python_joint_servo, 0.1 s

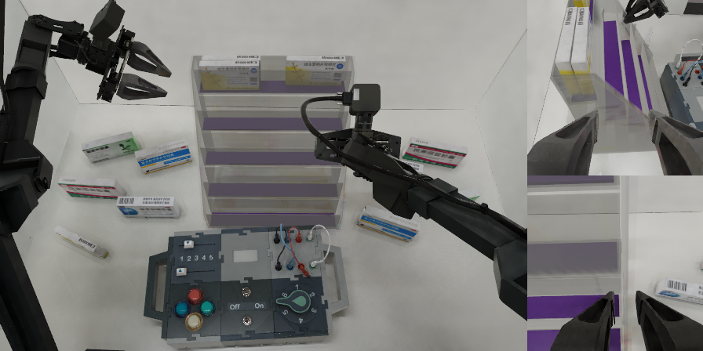R joints 23 9 25 -52 22 67, 470 -146 211, 69 1 -72, 1 -100 -1, 17. L joints 10 38 -35 -61 101 98, 514 212 321, -4 -88 -48, -100 5 0, 42. Camera 14 7 862, 49 2 -87, 3 -100 0
right.servo_j([0.410, 0.158, 0.431, -0.904, 0.387, 1.172])
right.gripper.move(0.017)
left.servo_j([0.182, 0.659, -0.619, -1.060, 1.754, 1.719])
left.gripper.move(0.042)

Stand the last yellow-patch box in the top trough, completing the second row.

right.servo_j([0.431, 0.060, 0.467, -0.812, 0.436, 1.066])
right.gripper.move(0.044)
left.servo_j([0.225, 0.575, -0.491, -0.931, 1.746, 1.835])
left.gripper.move(0.043)
